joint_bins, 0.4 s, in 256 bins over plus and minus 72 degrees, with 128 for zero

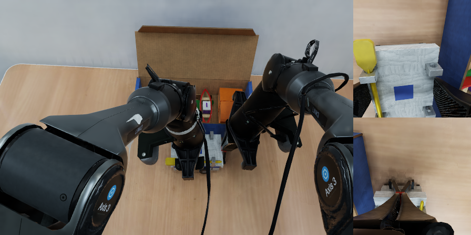R joints 3 101 -62 19 57 81, 307 -62 61, -2 27 -96, -100 -8 0, 4. L joints -23 99 -54 -11 39 -107, 303 12 43, 16 -18 -97, 99 7 15, 73. Camera -30 23 655, 56 4 -83, 7 -100 0

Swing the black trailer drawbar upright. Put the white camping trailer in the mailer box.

118 126 126 132 136 119 9 128 119 117 132 149 123 83
